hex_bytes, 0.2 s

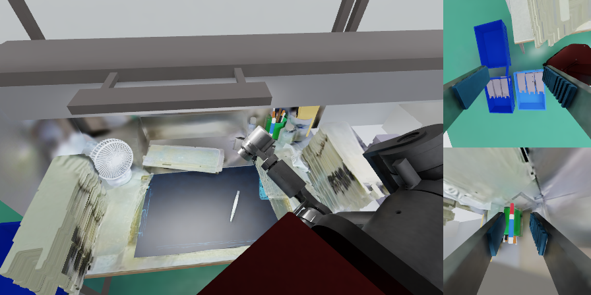R 164 631 651, 32 60 74, -92 2 38, 33. L -559 402 19, -16 96 25, 98 17 -3, 74. Base. Head -39 45. Camera 739, 0 71 71, 100 0 0

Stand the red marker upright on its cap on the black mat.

61D7879AD84771082689B800800800800800800000800800800800800
